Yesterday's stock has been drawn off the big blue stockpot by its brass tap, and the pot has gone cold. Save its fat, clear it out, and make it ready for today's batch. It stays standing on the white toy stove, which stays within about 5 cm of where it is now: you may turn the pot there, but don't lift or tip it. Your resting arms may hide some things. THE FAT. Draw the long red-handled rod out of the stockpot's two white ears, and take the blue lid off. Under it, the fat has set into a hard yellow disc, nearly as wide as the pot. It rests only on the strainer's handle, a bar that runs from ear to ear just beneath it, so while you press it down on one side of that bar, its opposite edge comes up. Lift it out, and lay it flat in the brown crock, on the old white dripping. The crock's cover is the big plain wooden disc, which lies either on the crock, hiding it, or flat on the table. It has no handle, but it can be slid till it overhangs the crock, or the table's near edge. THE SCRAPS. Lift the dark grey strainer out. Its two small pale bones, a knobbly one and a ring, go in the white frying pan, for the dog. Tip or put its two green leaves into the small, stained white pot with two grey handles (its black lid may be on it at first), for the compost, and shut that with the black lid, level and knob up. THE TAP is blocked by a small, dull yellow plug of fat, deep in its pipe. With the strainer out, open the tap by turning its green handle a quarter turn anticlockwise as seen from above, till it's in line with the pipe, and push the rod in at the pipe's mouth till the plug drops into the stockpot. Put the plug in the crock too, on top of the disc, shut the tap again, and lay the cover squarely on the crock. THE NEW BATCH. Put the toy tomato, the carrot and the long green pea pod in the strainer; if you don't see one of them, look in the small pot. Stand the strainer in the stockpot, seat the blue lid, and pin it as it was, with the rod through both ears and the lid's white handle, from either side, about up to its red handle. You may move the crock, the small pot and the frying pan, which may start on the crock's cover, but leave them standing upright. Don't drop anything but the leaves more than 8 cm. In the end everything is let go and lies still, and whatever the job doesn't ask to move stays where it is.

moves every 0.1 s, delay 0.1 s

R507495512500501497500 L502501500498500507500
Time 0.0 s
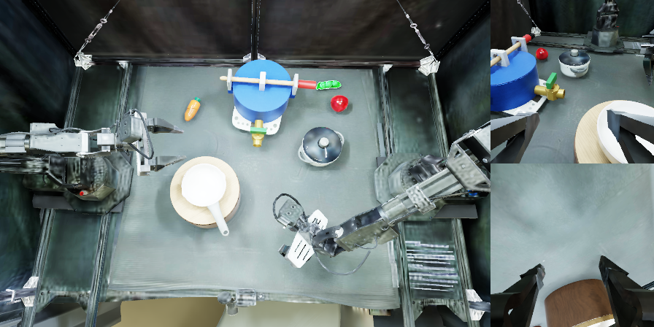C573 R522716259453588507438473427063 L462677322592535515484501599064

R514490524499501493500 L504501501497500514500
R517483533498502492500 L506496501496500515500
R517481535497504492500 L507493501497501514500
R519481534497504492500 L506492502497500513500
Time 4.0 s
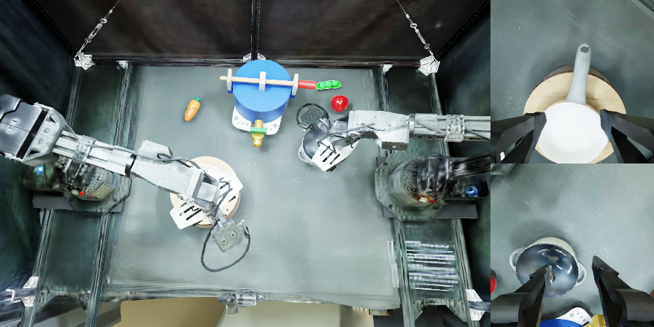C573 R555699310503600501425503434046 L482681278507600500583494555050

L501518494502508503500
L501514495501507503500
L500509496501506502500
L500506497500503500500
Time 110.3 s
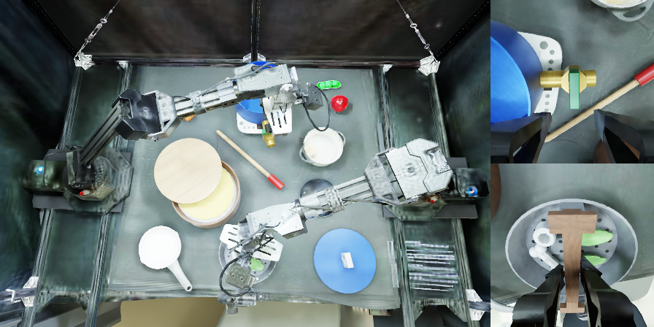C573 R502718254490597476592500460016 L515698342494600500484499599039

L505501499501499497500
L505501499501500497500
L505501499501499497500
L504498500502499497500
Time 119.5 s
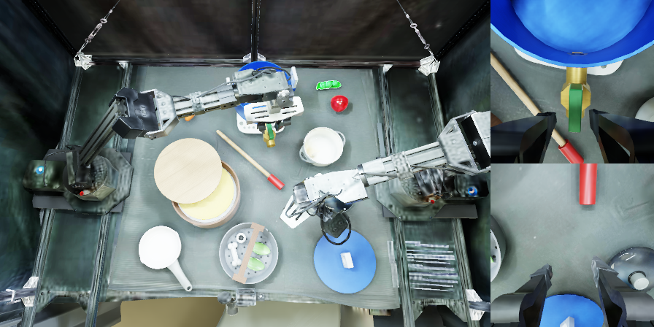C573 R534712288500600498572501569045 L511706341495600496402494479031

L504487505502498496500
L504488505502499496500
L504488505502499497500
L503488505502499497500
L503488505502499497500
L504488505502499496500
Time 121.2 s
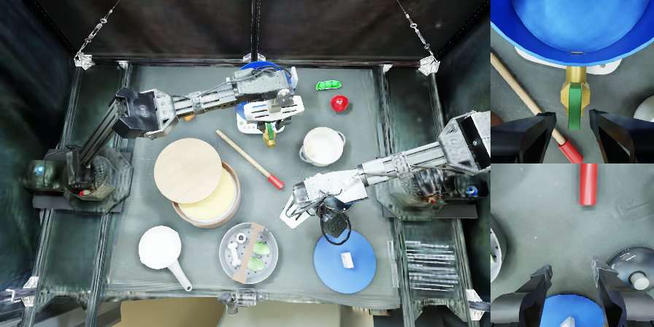C573 R533712288500600498572502569045 L511705341495600496402495479031

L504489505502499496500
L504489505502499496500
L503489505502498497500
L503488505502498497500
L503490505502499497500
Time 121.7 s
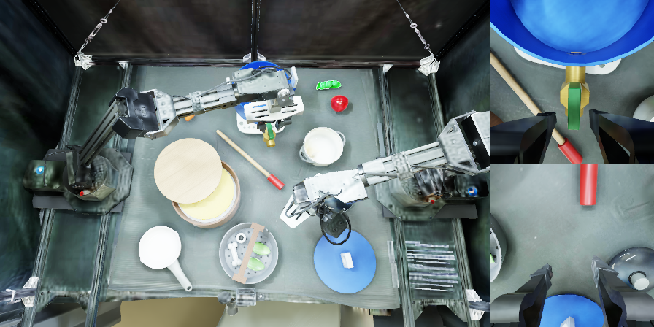C573 R533712288500600498572502569045 L511705341495600497402495479031

L503489505502499497500
L503488505502499497500
R493500510 L503489505502499497500
R487501521 L504489505502499496500
R481500531 L504489505502499496500
R480501537 L504489505502498497500
R480501537 L503489504502498497500
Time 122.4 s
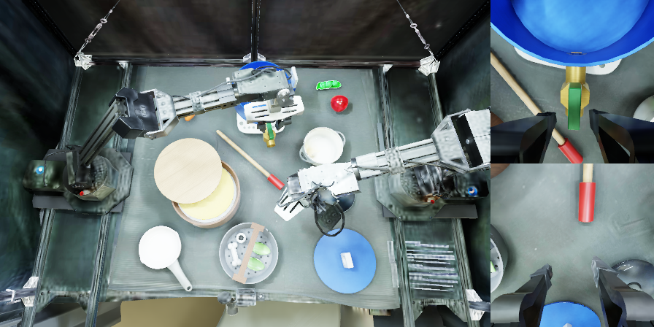C573 R529712294499600498571502570045 L511705341495600497402495479031

R481501537 L503489505502499497500
R484505532 L503490505502499497500
R486508528 L503489505502499497500
R492512516 L503489505502499497500
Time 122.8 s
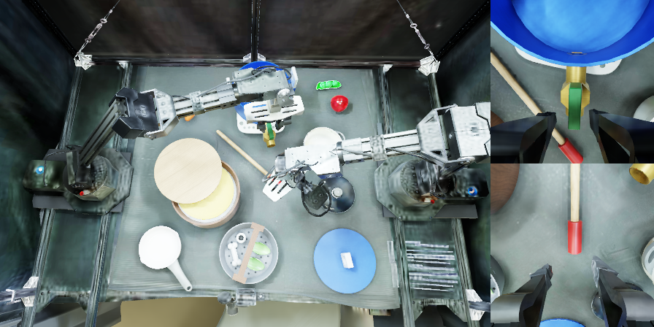C573 R523713305500600498571502570045 L511705341495600497402495479031

R496514509 L503489505502499497500
R498516504 L503489505502499497500
R501518503 L504489505502499496500
R503519503 L504489505502499496500
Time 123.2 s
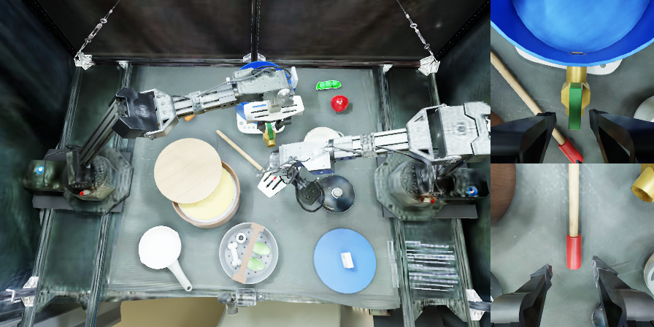C573 R520717307499600498572503570045 L511705341495600497402495479031

R504519503 L503490504501499497500
R505520503 L502490504501499497500
R505520503 L502490504501499497500
R505515503 L503490504502499497500
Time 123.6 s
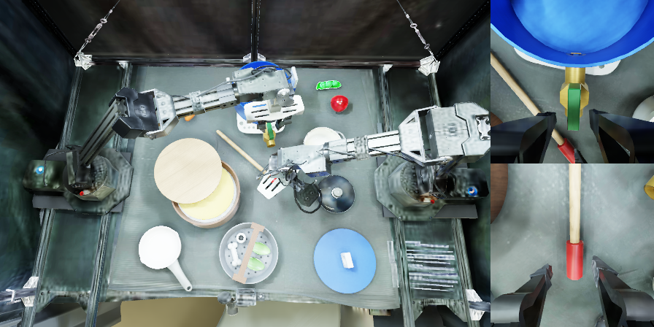C573 R520723307498600498572503570045 L512705341496600497402495479031

R504513503 L502490503502499497500
R504512504 L502490503501499497500
R505512503 L502489503
R505509504 L501490502
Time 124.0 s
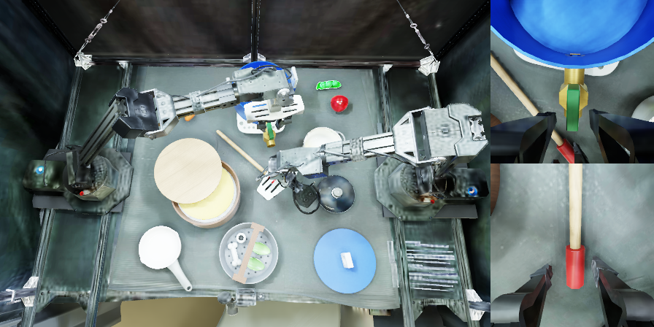C573 R520727307498600498572503570045 L512705341496600497402496479031

R504509503 L502490503
R505510503 L502489503501499498500
R505510503 L502490503
R505508503 L502490503501499497500
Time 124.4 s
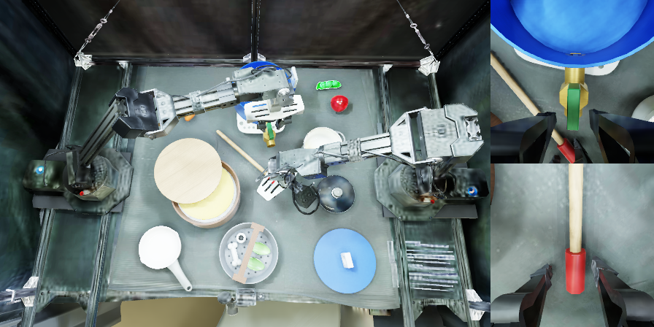C573 R520729307498600498572503570045 L512705341496600497402495479031

R505508503 L502493503502499497500
R506508503500501499460 L502492503501499498500
R506508503500501499460 L501491503
R506508502500500498468 L502490503
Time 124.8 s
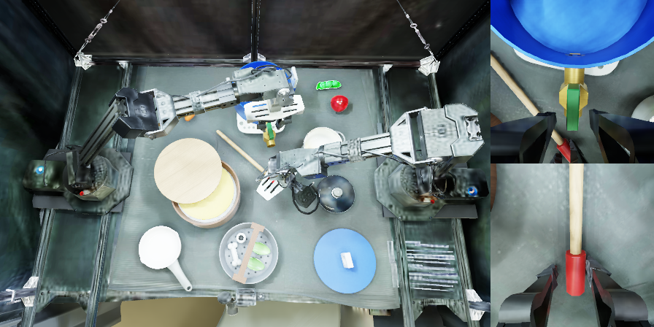C573 R519729308497600498572503570027 L512705341496600497402495479031

R507508502500501498479 L503492503501499497500
R507507502500501498479 L503492503501499497500
R507507502500501498479 L502493503
R507507502 L502493502
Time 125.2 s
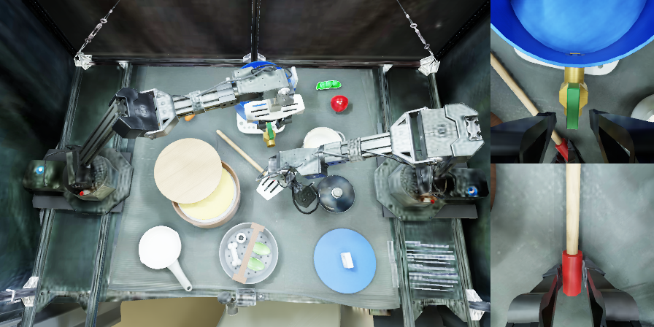C573 R519729308497600498572503570021 L512704341496600497402496479031

R507507502 L501492503
R506507502 L501493503
R506506502 L501492503
R507507502 L501492503
R507507502 L501493503
R506506502 L501492502
R507507502 L501493503
R506507502 L501492503
R507507502 L501492503
R506506502 L501493503
R507507502 L501492503
R506506502 L501492502
R506507502 L501493502
R507507502 L501492503
R506507502 L501492503
R507507502 L501493502
R507507502 L501492502
R507507502 L501492503
R507507502 L501492503
R506506502 L501493503
R506506502 L501493503
R506507502 L501493503
R507507502 L501492503
R506507502 L501492503
R506496502 L501492502
R507484501 L501493502
R508470493500505498490 L501492502
R506458484500508500490 L501492502
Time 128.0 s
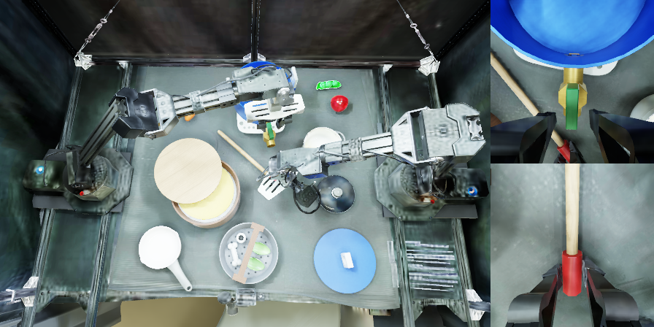C573 R521727308500600498572501569021 L512704342497600497402496478031

R505454473500511501490 L501492502
R506455466500513501490 L501493502
R507463463501514501490 L501493502
R507471462501513502490 L501493502
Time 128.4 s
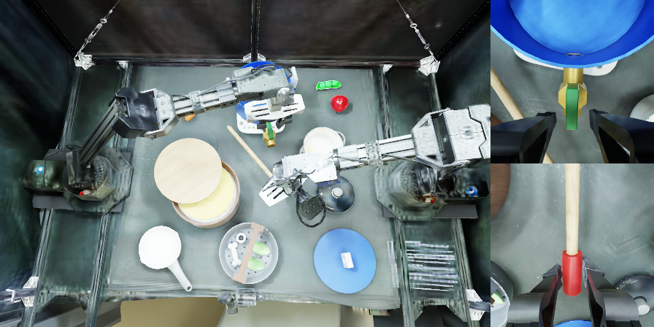C573 R524714299500600499582500557021 L512704342497600497402496478031

R506479468500510502490 L501493502
R506485467500509502490 L501493502
R507489465500511501490 L501493502
R506491466501509501490 L501493501
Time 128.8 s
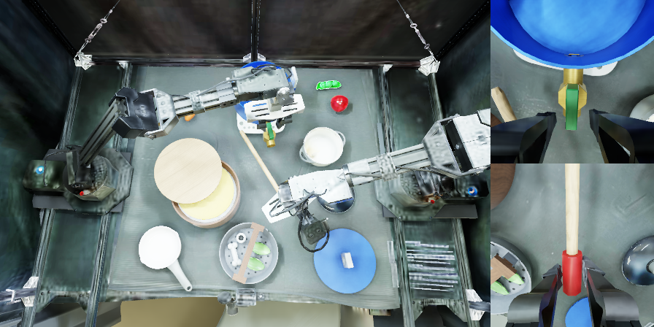C573 R526708287500600500589500545021 L512704342497600497402496478031

R507493464501509501490 L500494501
R507496463500510502490 L500497501
R506499467500509501490
R506510468500511501490
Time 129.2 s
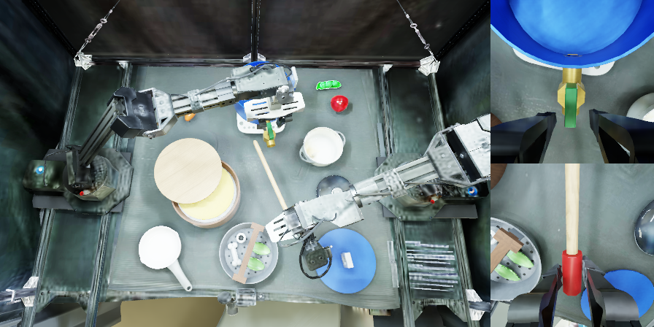C573 R529707274499600501594500533021 L512703342498600497403497478031

R505516471501513501490
R504517476501511501490
R503519488501508500490
R500519499500506500490
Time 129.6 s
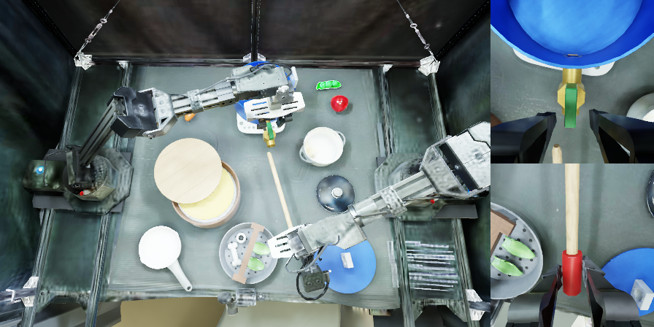C573 R531711264499600502598501520021 L512703342498600498403497478031

R500518505500505500490
R500516506500505500490
R501513507501505500490
R500508510501504500490
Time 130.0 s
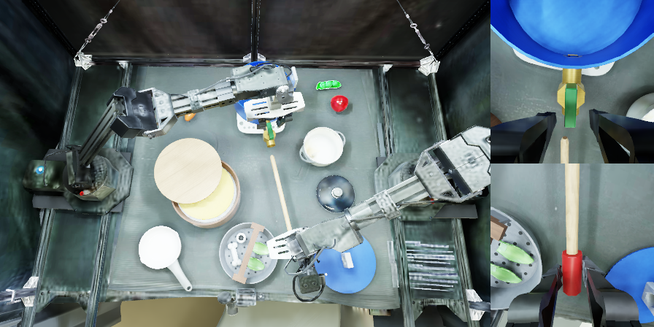C573 R531717264498600502599502515021 L512703342498600498403498478031

R500505512
R500503513
R499502514
R500501513
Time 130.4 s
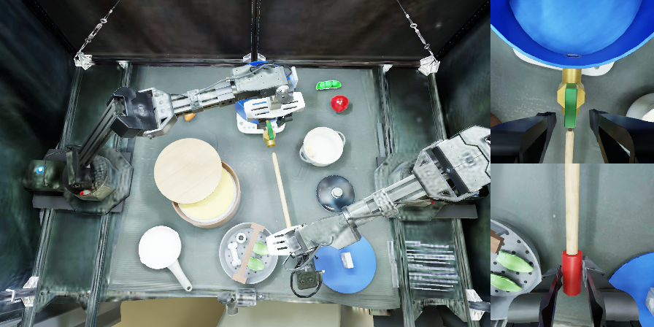C573 R531718266498600503599502513021 L512703342498600498403498478031

R500500510
R500499507
R501499505
R500498504
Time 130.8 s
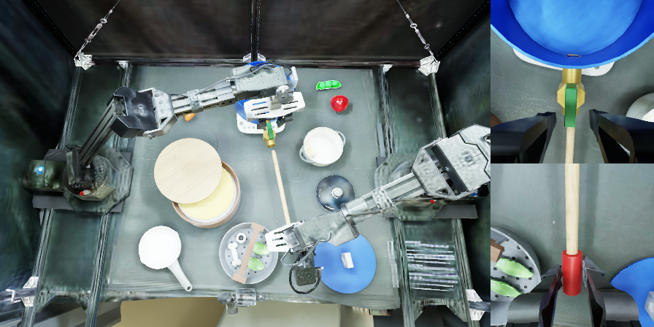C573 R530719268498600503599501513021 L512703342498600498403498478031

R500498504
R500498504
R500498504
R500498504
R501498503
R501499502
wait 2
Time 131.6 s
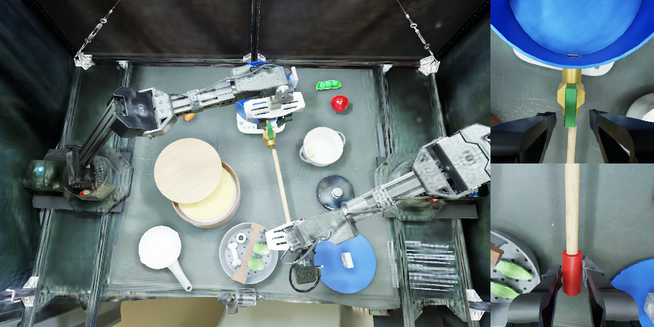C573 R531719268498600503599501512021 L512703342498600498403498478031

hold
R500501500500499500490
R500502500500497500490
R500502500
hold
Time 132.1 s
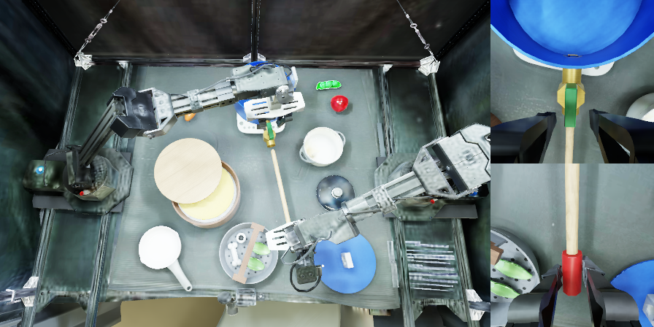C573 R531719269498600503599501514021 L512703342498600498403498478031

R500501504
R499501507
R498501510
R498500510
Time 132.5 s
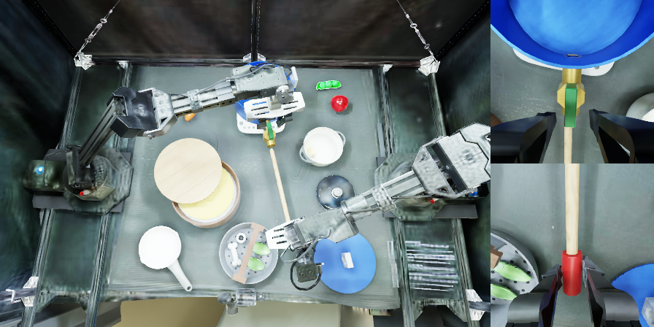C573 R530719270498600503599501515021 L512703342498600498403498478031

R498499510
R498499509
R499500507
R499500507
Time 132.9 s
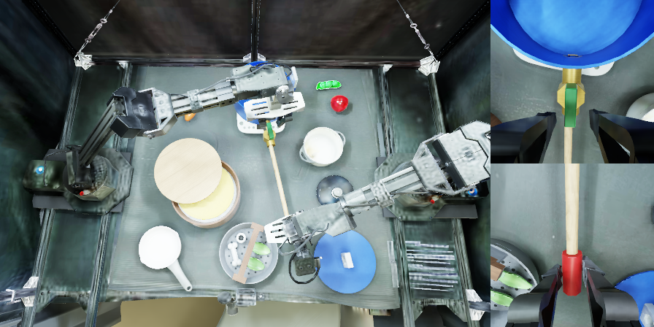C573 R530719273498600503599501515022 L512703342498600498403498478031

R499499507
R499499506
R499499504
R499499502
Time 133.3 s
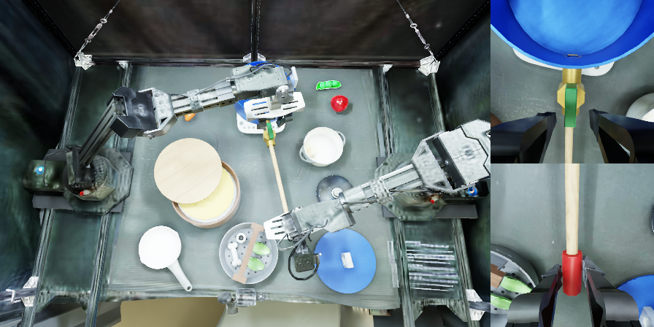C573 R530720275499600503599501515022 L512703342498600498403498478031

hold
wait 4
R498499511
R496499521
R494499529
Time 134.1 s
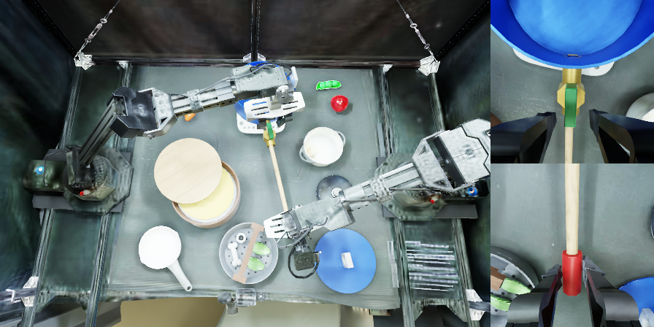C573 R529719277498600503599501515022 L512703342498600498403498478031

R493499530
R494500529
R495501529
R495501527
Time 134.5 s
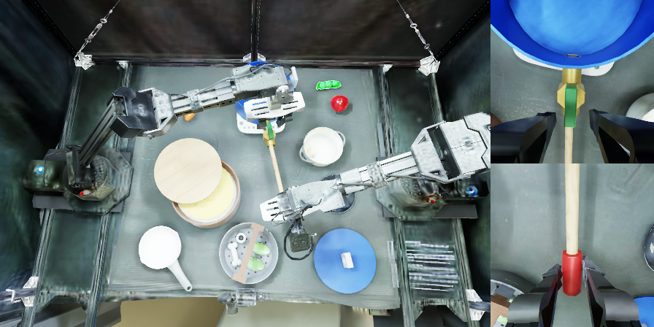C573 R527719288498600503599501515022 L512703342498600498403498478031

R495501525
R496501522
R496501520
R496500520
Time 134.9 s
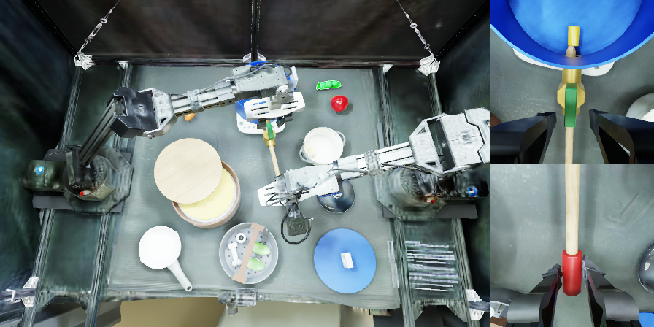C573 R526719296498600503599502515022 L512703342498600498403498478031

R495500521
R494500520
R493501520
R496502512
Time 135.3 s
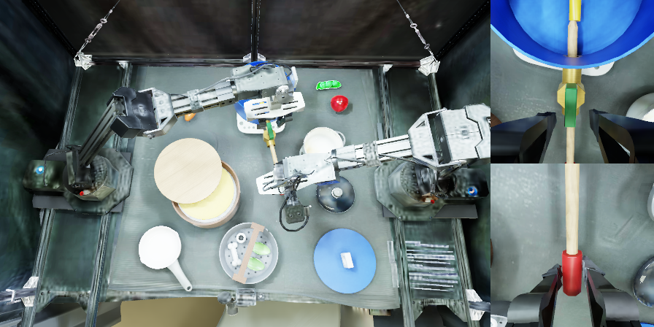C573 R525719304498600503599502515022 L512703342498600498403498478031

R497502506
R500502487
R503503474
R505502461
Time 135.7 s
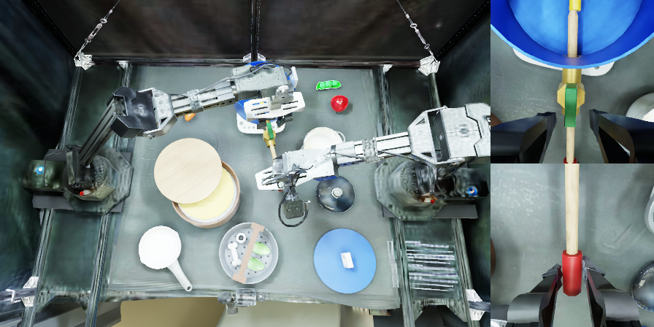C573 R524719305497600503599502515022 L512703342498600498403498478031

R508502453
R507502465
R508502467
R508501463
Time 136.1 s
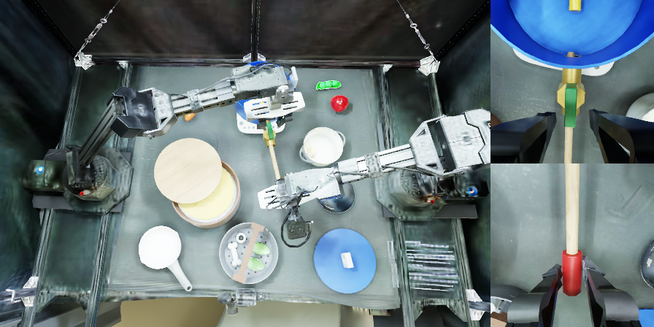C573 R526719293498600503599502514022 L512703342498600498403498478031

R507501468
R508501466
R508501464
R506501468
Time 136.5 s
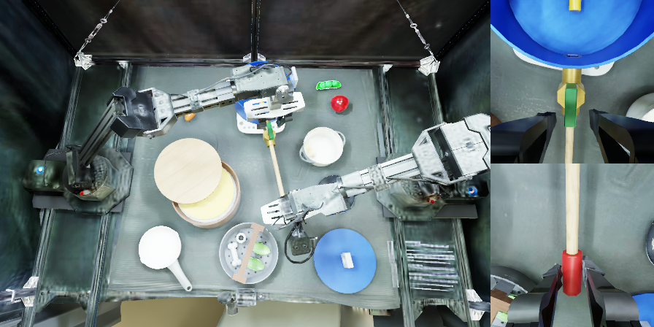C573 R528719283498600503599502514021 L512703342498600498403498478031

R506500465
R506501463
R505502468
R503484480500494499490
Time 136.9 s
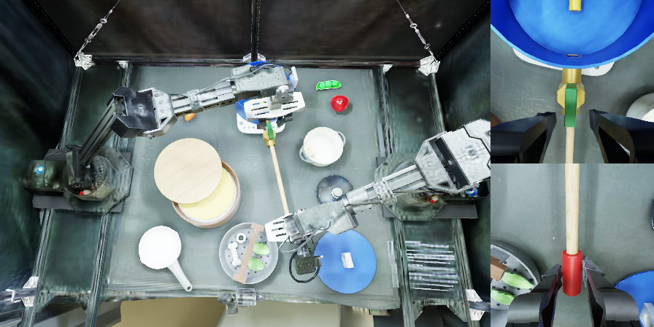C573 R530718272497600503599502515022 L512703342498600498403498478031

R500466492500490499490
R493466508499486500490
R486473522499486501490
R486485524499490500490
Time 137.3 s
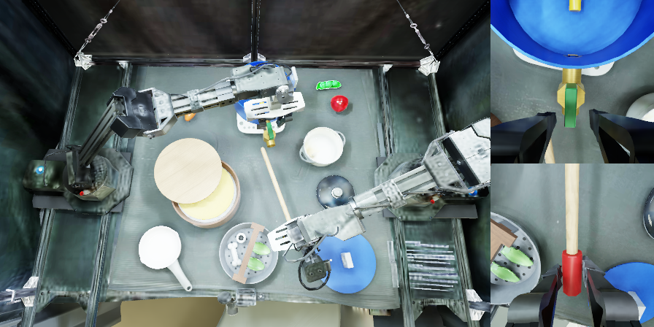C573 R530710271498600503596501530022 L512703342498600498403498478031

R484498527499491500490
R484509527499489500490
R485512523500491500490
R489524520500492499490
